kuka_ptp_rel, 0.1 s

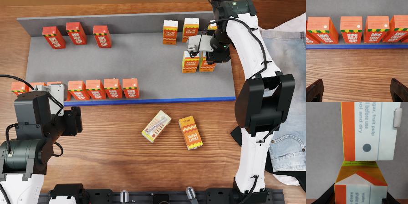R joints 6 131 120 -77 -6 -84, 449 -180 111, 1 10 -99, 100 1 1, 28. L joints 1 51 51 -55 0 0, 239 251 212, 58 0 -81, 1 -100 1, 69. Camera 38 2 901, 31 1 -95, -1 -100 -2

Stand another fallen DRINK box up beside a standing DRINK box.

R: PTP_REL {A1 0.01, A2 -0.08, A3 -0.33, A4 0.30, A5 0.17, A6 0.13}
R: GRIP(22.4)
L: GRIP(68.5)
